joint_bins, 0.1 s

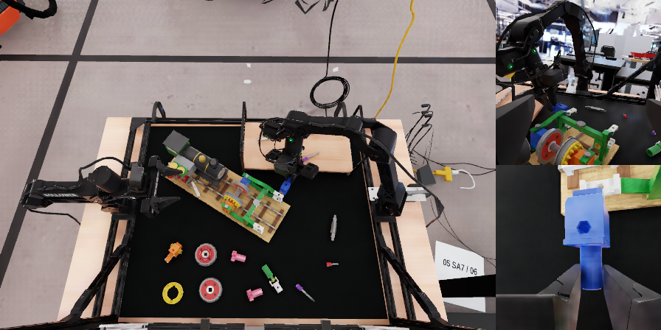R joints -28 120 86 -70 -26 -86, 91 -127 66, -49 2 -87, 50 82 -27, 15. L joints 0 -1 1 4 -3 -5, 6 222 233, 4 -99 12, -99 -3 10, 80. Camera -297 6 1043, 41 1 -91, 1 -100 -1

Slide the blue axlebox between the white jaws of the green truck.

129 128 129 128 128 128 0 128 128 128 128 128 128 255
